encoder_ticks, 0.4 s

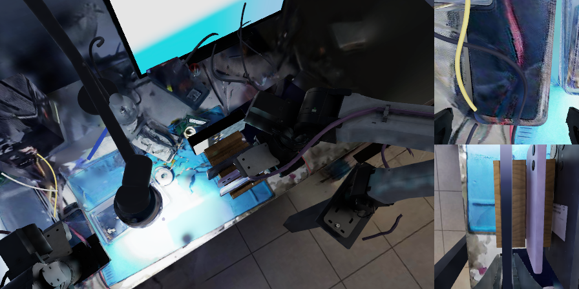R joints 18 77 53 -57 -12 -53, 221 -201 114, 8 24 -97, 95 -31 0, 5. L joints -11 113 79 -45 -1 2, 399 233 58, 19 -3 -98, -23 -97 -2, 89. Camera 184 12 762, 23 -26 -94, -75 -66 0
2253,2920,2647,1397,1914,1446,5,1923,3332,2950,1532,2040,2073,89

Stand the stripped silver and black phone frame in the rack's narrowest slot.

2247,2925,2627,1413,1908,1429,0,1923,3332,2950,1532,2040,2073,90
